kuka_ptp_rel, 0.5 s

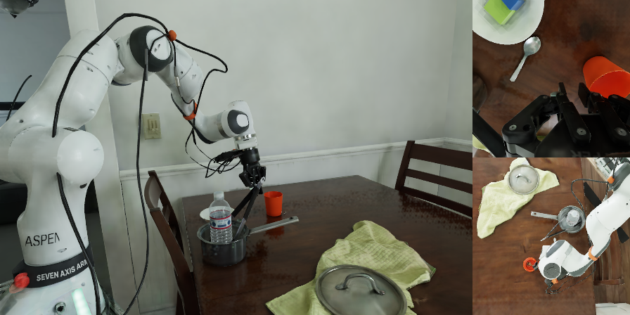R joints 24 38 -17 -96 -4 131 101, 670 61 111, -1 -24 -97, 100 5 -2, 27. Camera -107 -636 478, 68 70 -21, 71 -70 -5

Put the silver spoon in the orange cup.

PTP_REL {A1 4.84, A2 -0.52, A3 -3.06, A4 -4.30, A5 1.19, A6 -2.51, A7 20.28}
GRIP(26.8)
